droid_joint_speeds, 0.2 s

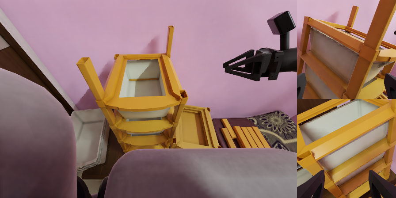R joints -108 101 -101 -118 82 10 -57, 358 -187 552, 36 87 -34, 87 -44 -22, 52. L joints -71 124 -118 -114 101 -46 -82, 239 333 475, 73 -67 14, -67 -68 29, 89. Torso joints 418. Base. Camera 64 59 721, 69 1 -72, 0 -100 -1

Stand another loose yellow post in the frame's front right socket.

[0.07, 0.00, 0.00, 0.23, -0.09, 0.12, -0.03, 0.42, 0.00, 0.00, 0.00, 0.00, 0.00, 0.00, 0.00, 0.00, 0.000, 0.000, 0.000, 0.00]
